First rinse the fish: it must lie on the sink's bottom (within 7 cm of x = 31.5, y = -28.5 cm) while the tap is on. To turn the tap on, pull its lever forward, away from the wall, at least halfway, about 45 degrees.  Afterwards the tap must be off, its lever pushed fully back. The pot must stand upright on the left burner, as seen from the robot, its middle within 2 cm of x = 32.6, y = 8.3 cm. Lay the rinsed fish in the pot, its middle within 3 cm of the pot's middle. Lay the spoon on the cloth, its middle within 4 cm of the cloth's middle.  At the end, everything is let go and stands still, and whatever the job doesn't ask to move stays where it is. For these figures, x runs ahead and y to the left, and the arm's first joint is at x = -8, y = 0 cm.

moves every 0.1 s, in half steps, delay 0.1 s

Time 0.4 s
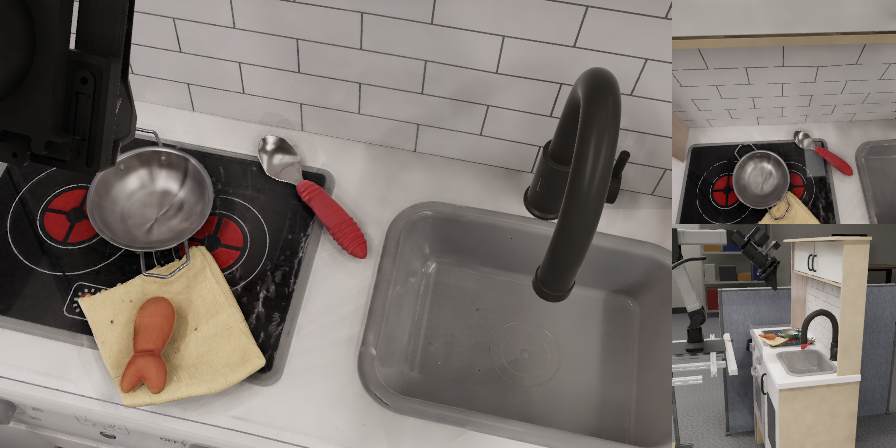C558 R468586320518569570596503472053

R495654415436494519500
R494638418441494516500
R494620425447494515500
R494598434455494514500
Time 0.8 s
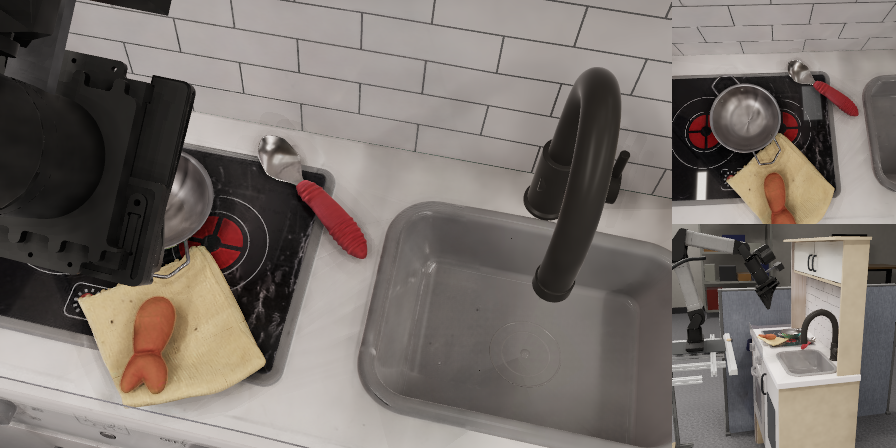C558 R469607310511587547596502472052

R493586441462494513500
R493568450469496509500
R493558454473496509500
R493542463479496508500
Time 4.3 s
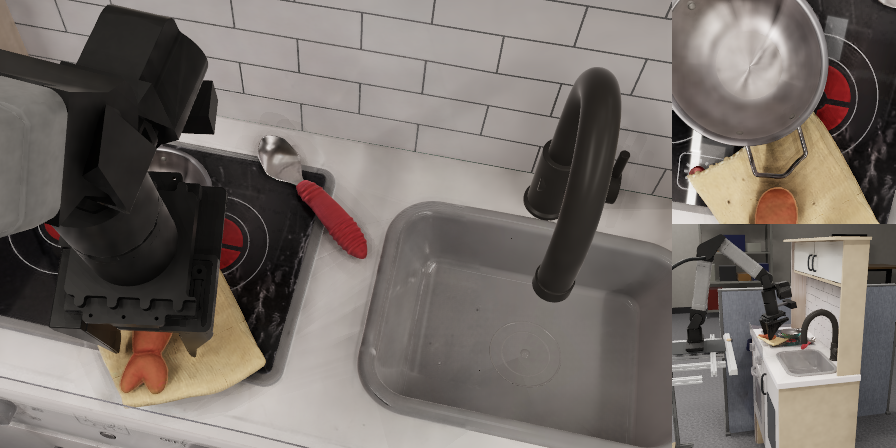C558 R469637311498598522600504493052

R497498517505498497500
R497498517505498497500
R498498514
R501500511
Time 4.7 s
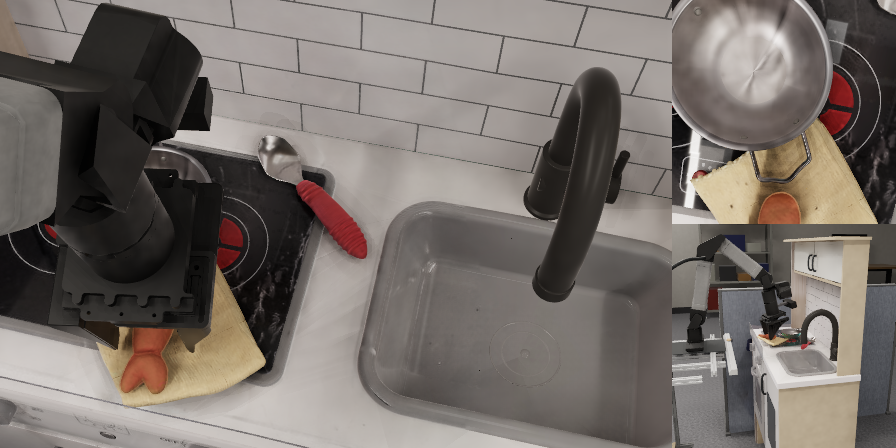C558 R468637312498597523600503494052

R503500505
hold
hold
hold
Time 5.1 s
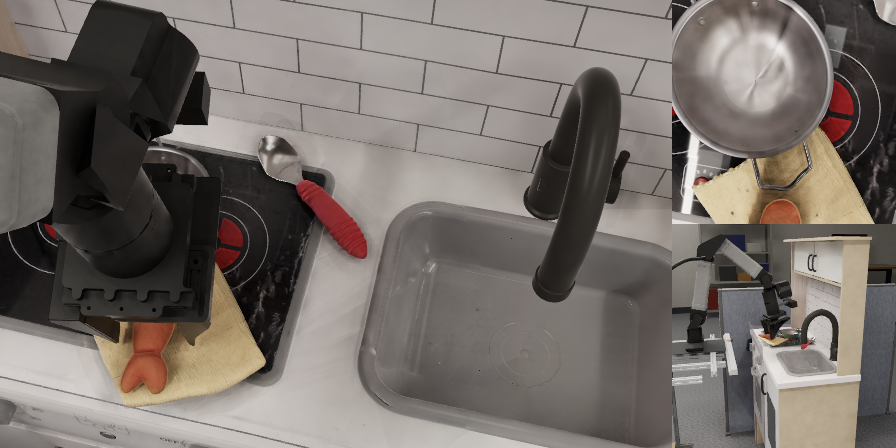C558 R468637313498597524600503494052

hold
R500500500500500500460
R500498500500500500460
R500500500500500500462
R500500500500500500484
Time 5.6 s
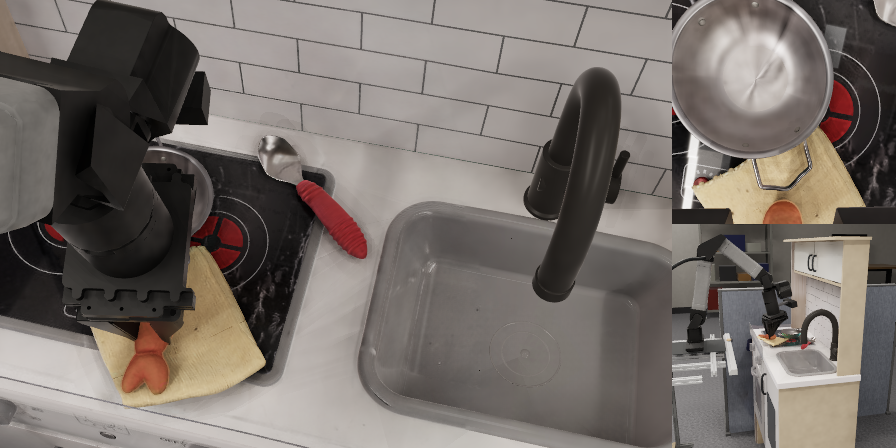C558 R468637313498597524600503494015

R500500500500500500486
R500500500500500500486
R500498500500500500486
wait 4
R501484502
R500470504
R503442510
R505420513
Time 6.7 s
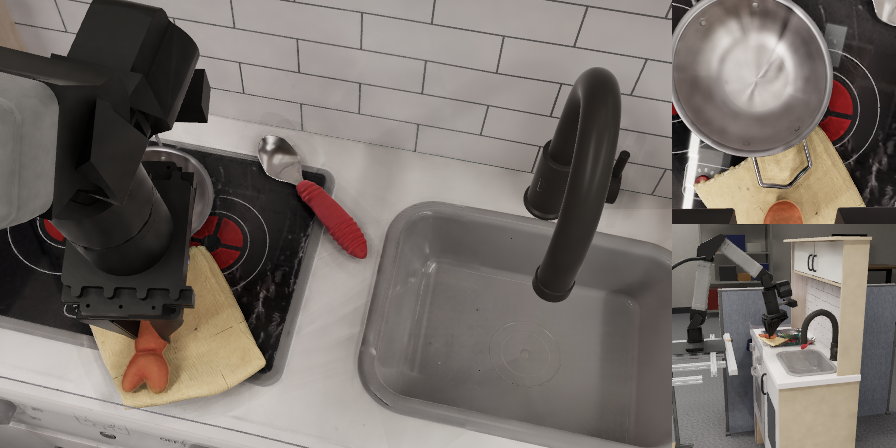C558 R468636313498597524600503494014

R529420499502516504490
R551432477501530506490
R546456466497530508490
R557468458497538508490
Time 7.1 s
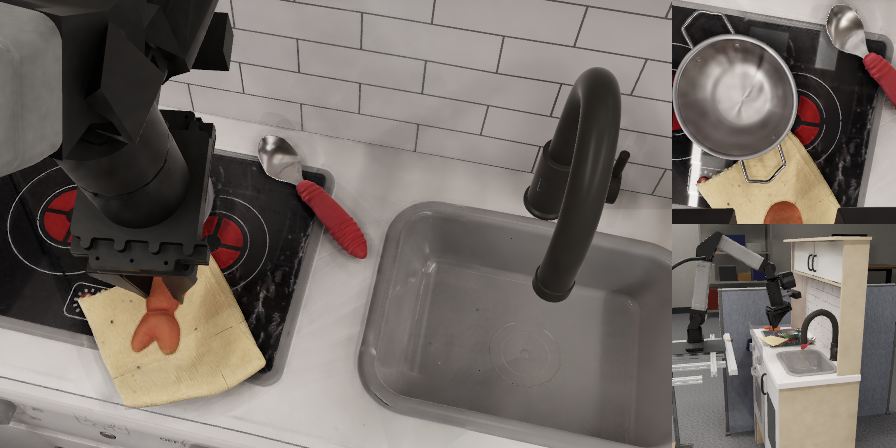C558 R474627315500597525599504487014

R559472461500540509490
R543474474504530507490
R555476475505536506490
R559478475506540508490
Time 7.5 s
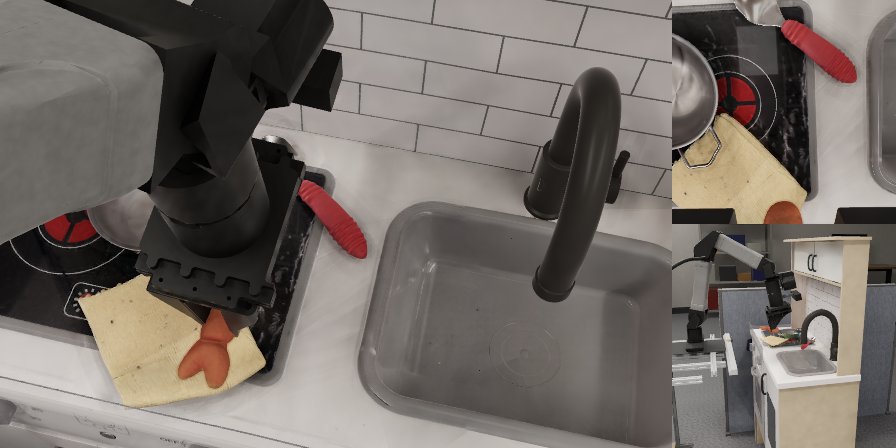C558 R483625309502597523595506469014

R571478473509548509490
R585482469509554509490
R583490469507554510490
R578496472505552511490
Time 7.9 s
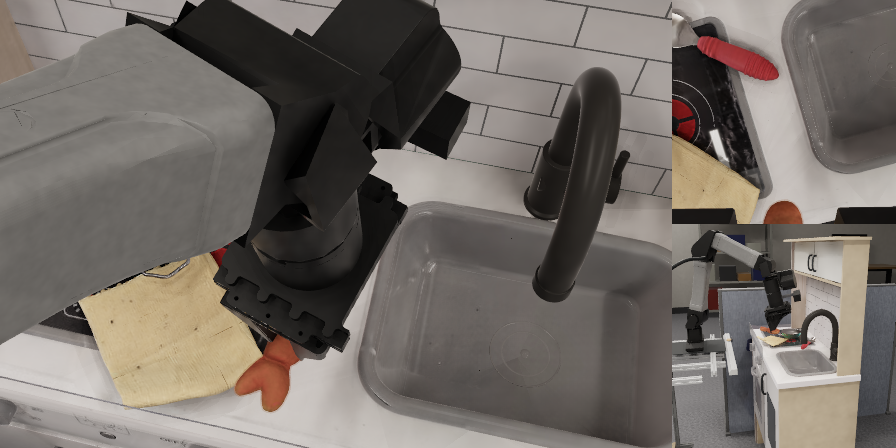C558 R497623304506596526582510444014

R577498475505552511490
R580496476505552511490
R553494485504536509490
R555498488504538509490
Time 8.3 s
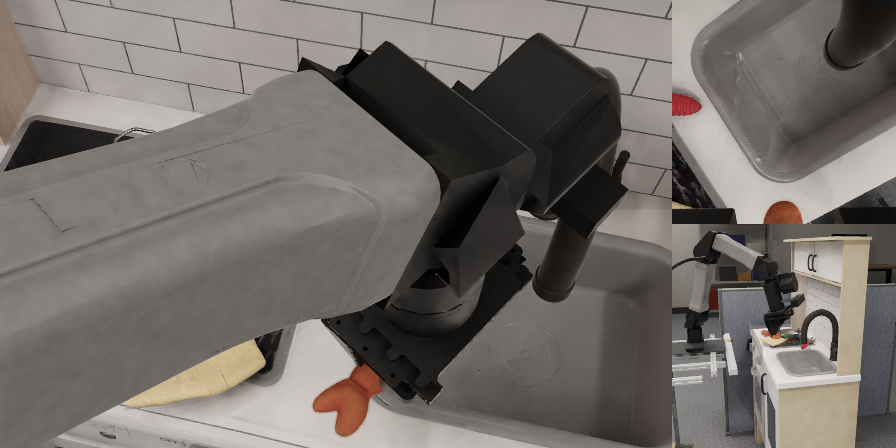C558 R509624300509596526566513427014

R558500486503542510490
R547498492504532507490
R559502488504538507490
R565504487502542508490
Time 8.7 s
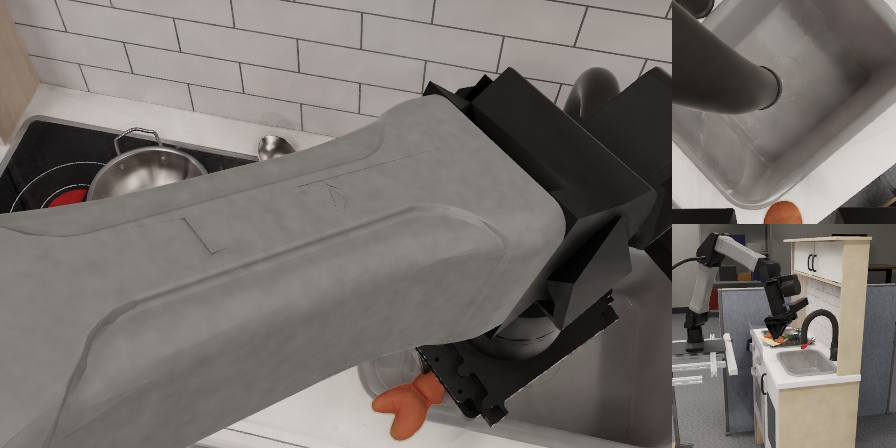C558 R518624299511596525551516415014

R555502495502534508490
R562508494502540508490
R563510491500544509490
R551506495499536507490
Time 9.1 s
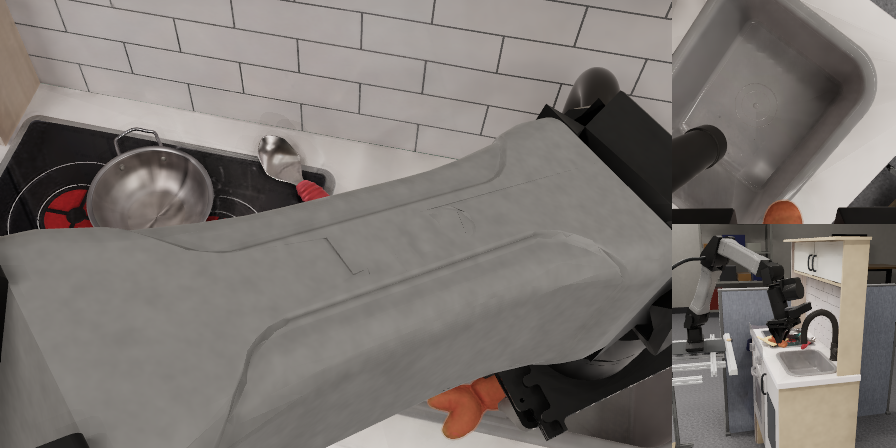C558 R527626300513596524536518409014

R558514495499540507490
R562518498497546508490
R549516500496538506490
R553526503494542505490
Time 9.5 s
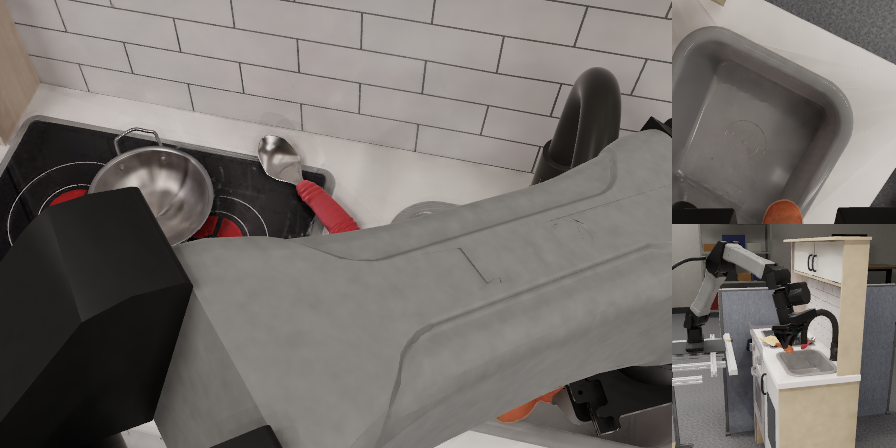C558 R538628302515596523518520404014

R549532504492548506490
R559546520490554503490
R555558524487556502490
R531546513488544504490
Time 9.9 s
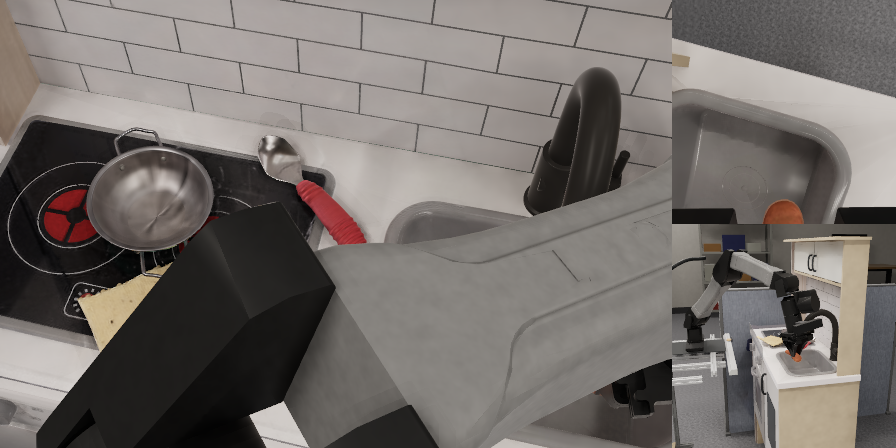C558 R547634305519597517497517402014

R517548516488538504490
R506546521489534501490
R508546525490530498490
R499548521493522499490
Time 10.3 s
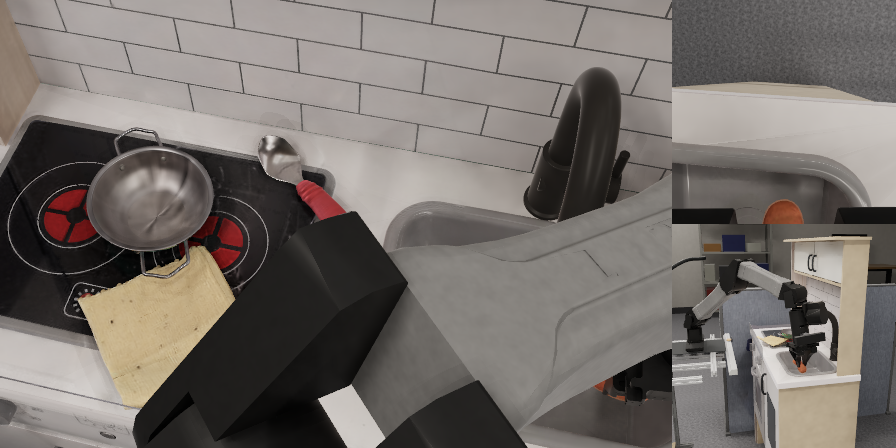C558 R551644309520598507478511403014

R496542513495514498490
R499534507498510496490
R497532504498508496490
R498528501
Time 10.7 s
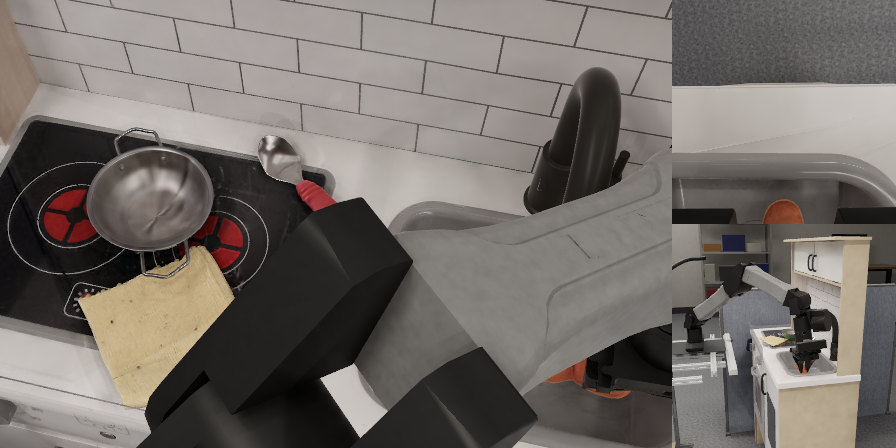C558 R549649311520598504473510404014

R499522503
R500520504
R496522504
R493522504
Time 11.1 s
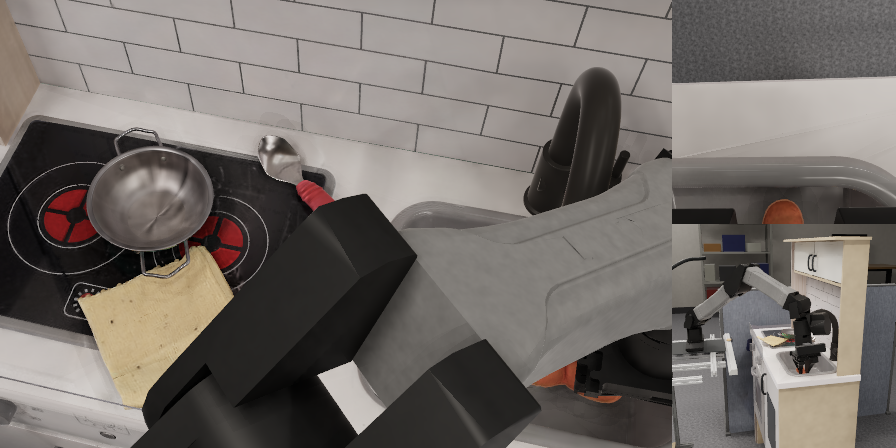C558 R549652312520598504472510405014

R495520503
R498514501
R500510500
R501508497
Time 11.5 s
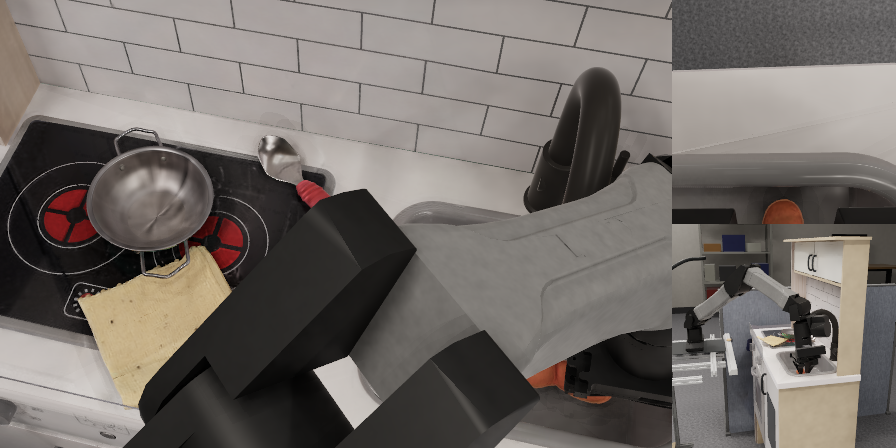C558 R548654312521598504472510405014

R498508496
R498508496
R498508496
R498506496
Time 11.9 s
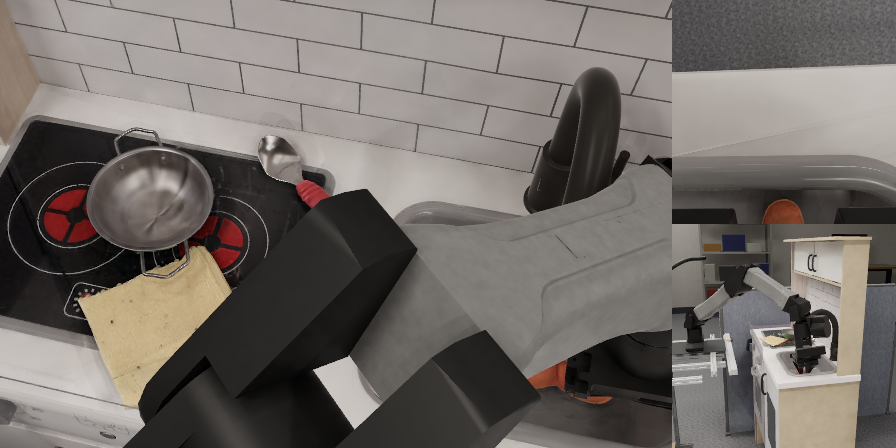C558 R548654312521598504471510405014

R499504498
R499504498
hold
hold
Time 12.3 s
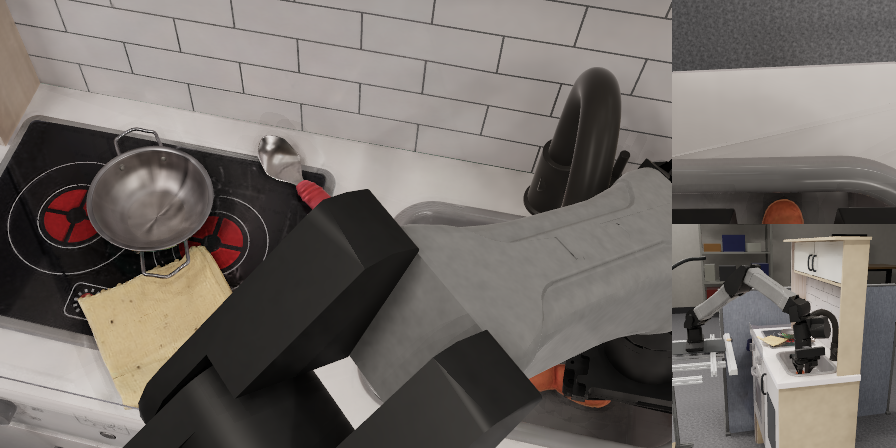C558 R548655312521598503471509405014

R501500502500498500524
R500500500500498500524
R500500500500500500522
hold
hold
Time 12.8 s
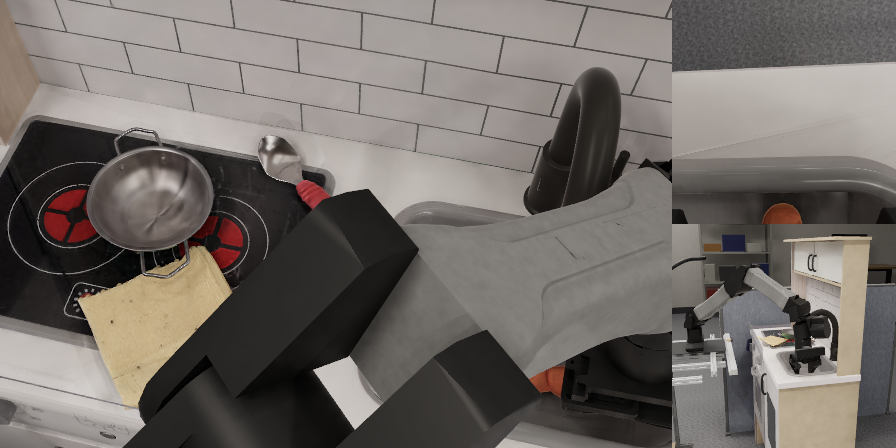C558 R548655312521598503471509405038

hold
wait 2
R511472495
R522444487
R529418487509504504500
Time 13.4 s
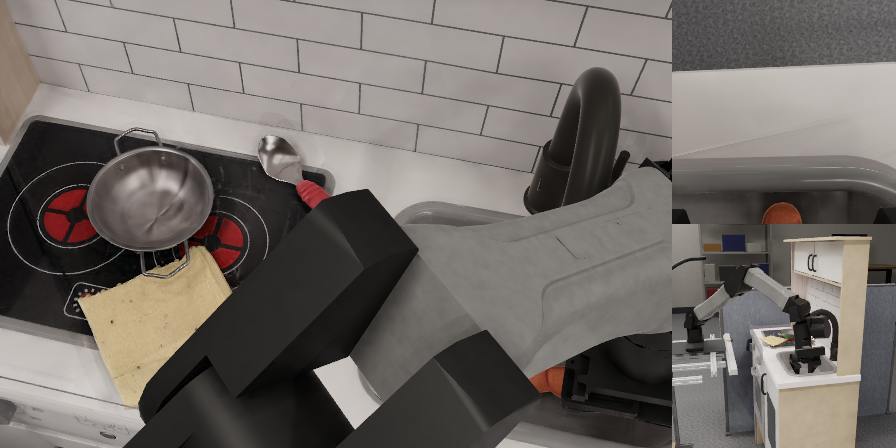C558 R549653312521598503471509405038

R529402490520508508500
R512418492529512517462
R490436498535516525462
R479442515541516529477
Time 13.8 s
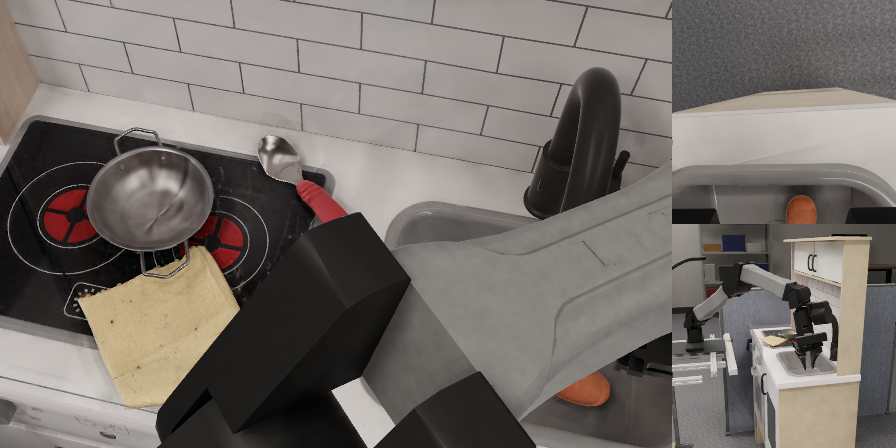C558 R555642313522597511467518407012

R480430535549516527500
R487418549554516522500
R495406552556518519500
R501398555559518515500
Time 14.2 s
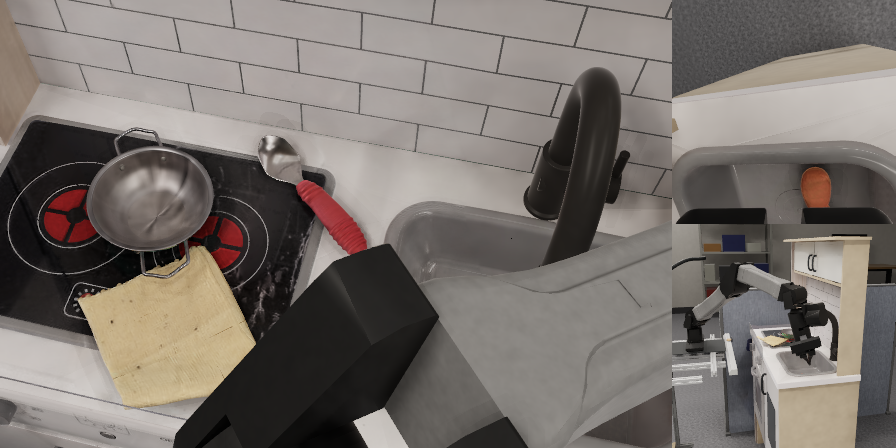C558 R551638317510595528457530415000

R507390559564516511500
R510384560564514506500
R511384562564512503500
R512384563565510501500
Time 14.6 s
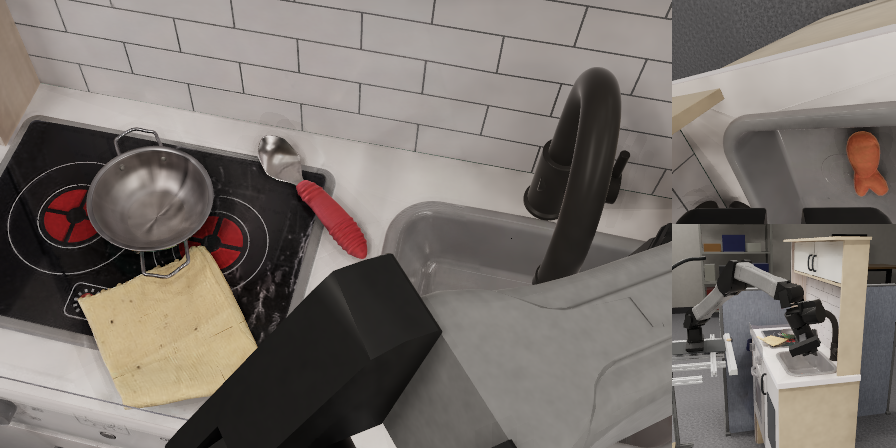C558 R551630325505586550447545428000

R512382563566508498500
R514380563568506493500
R514374564568506488500
R518402563546512490500
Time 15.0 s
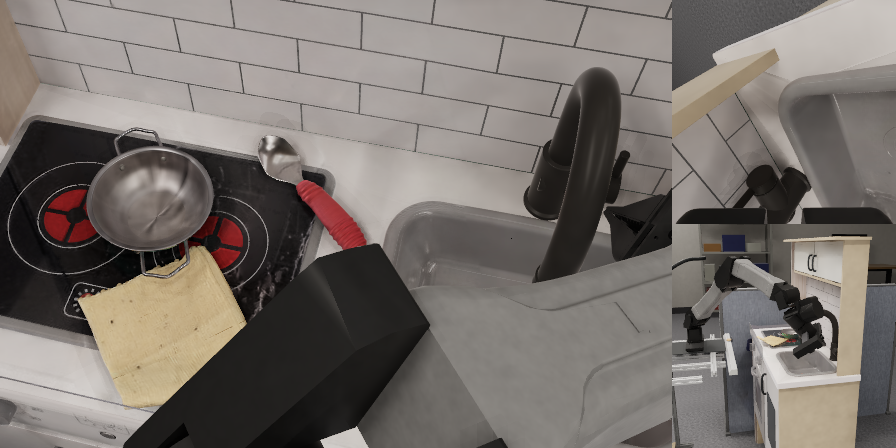C558 R551621334506570571442560445000

R524430557525520492500
R522456556507524496500
R518480554496528502500
R517500538487532502500
